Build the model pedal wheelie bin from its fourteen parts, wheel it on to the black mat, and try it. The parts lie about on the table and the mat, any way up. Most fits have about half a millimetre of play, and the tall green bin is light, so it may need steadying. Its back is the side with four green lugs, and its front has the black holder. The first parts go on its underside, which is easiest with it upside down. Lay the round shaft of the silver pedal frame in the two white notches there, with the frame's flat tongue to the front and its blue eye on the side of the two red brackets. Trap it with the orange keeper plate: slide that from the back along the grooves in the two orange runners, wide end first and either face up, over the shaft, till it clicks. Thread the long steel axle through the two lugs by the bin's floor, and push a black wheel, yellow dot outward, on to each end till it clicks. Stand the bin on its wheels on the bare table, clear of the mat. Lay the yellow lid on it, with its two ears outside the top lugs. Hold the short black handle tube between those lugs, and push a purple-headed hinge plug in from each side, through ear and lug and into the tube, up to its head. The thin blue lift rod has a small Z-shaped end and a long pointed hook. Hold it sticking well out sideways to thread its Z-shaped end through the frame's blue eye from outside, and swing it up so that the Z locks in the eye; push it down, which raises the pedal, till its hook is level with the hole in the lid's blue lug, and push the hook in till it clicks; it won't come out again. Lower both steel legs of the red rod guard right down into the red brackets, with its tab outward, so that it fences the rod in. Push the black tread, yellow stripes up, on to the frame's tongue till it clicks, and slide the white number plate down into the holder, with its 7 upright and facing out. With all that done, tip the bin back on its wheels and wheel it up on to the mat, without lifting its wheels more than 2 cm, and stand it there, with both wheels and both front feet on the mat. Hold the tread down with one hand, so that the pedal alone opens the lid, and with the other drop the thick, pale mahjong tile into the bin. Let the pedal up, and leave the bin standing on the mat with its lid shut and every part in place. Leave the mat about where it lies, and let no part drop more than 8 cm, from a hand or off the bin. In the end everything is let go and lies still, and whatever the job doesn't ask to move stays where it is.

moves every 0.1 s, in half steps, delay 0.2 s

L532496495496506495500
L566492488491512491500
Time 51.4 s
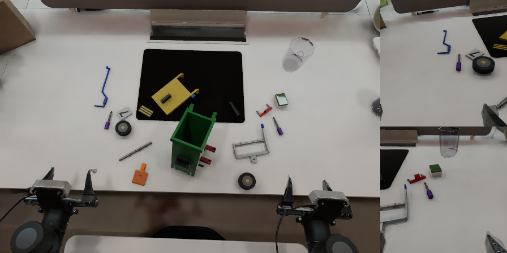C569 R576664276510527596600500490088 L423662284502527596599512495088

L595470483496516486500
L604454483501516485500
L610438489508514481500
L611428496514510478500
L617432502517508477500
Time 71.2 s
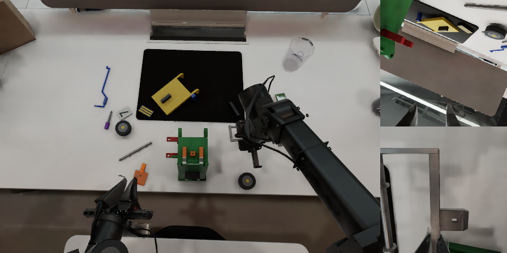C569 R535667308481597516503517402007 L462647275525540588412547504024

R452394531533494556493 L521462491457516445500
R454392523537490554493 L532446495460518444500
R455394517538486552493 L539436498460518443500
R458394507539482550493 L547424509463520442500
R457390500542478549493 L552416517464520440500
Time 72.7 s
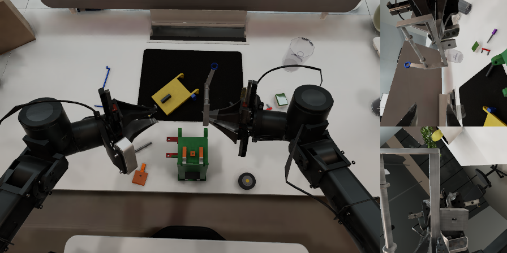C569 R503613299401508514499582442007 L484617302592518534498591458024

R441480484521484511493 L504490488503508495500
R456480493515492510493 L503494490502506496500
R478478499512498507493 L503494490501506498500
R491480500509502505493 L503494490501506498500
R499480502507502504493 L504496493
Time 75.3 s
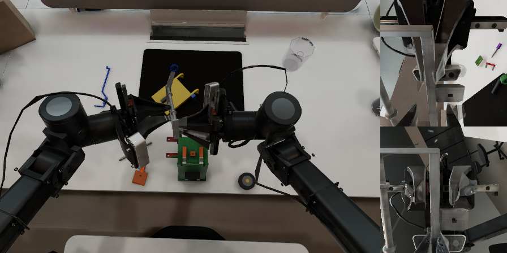C569 R490609294400498500498590456007 L491617303595514529499591458024

L503504506500498500476
L500502504500496500488
L500502504500496500494
L500502504500498500494
L500502504500498500494
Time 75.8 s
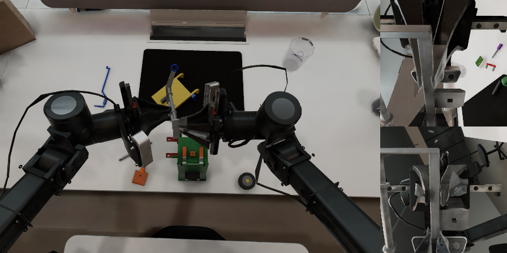C569 R490609295400498500498590456007 L492617303595514529499591458007

L500502504
L500502504
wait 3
R498502499500500500514
R498502499500500500512
R499502497500500500509
L501500494
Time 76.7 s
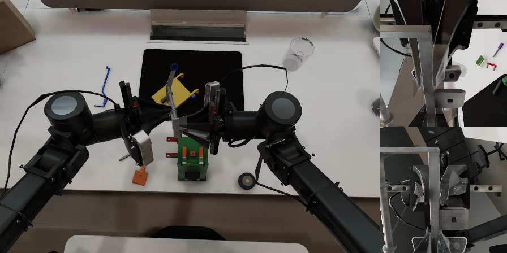C569 R490609294400498500498590456017 L492617305594514532500591458007

L501500494
L502500492
R522500501 L492494485496500500494
R544500499 L482488474492496502494
R553492499 L480484465489496503494
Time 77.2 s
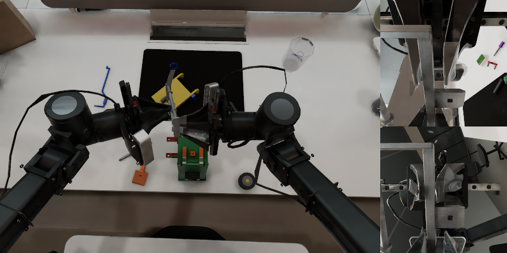C569 R491610294400498501498589455017 L492617304594515530500591458007

R548486494 L483488464486496504494
R537476495 L482496461481494506494
R529470497 L480498457477492506494
R522456496 L481504447468488508494
R522448496 L481512438459486512494
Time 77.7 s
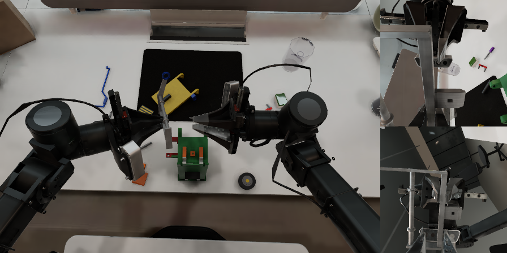C569 R501607295400498501497590456017 L488613294593520531499586449007

R518452496 L484526432449484518494
R516462495 L484536432443482522494
R508480498 L488548437443478526494
R504490497 L488552442444478529494
L489556449447474535494
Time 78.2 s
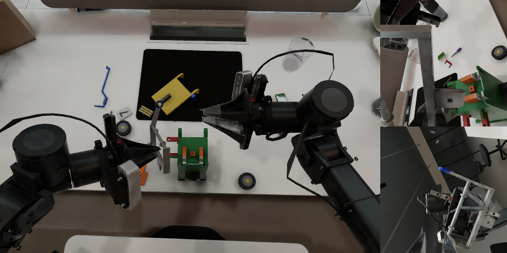C569 R505598294400498501498590456017 L485617278585543530496562422007

L487560452449474541494
L486564458457470547494
L483562464461470552494
L485558474472468556494
L485554481481468560494
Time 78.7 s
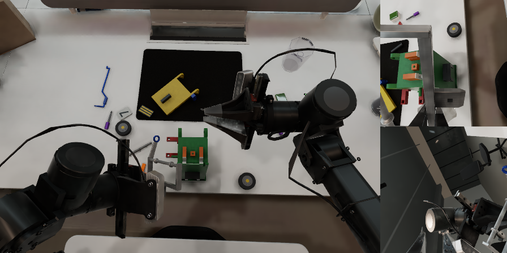C569 R505598294400498501498590456017 L484629267560577522497530405007

L492548494496468562494
L497542505509470564494
L507532517520474556494
L512524524528478549494
L517514527531484539494
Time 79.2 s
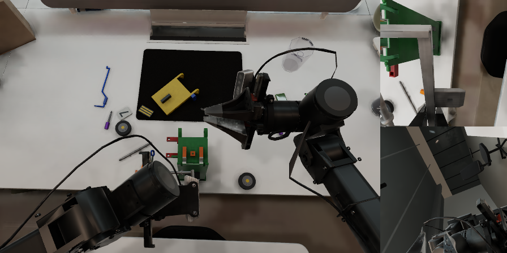C569 R505597294400498501498590456017 L486640265515595528504528404007

L518510530530488532494
L521508534530490525494
L521508536531492523494
L521508534528494520494
L516508534525496516494
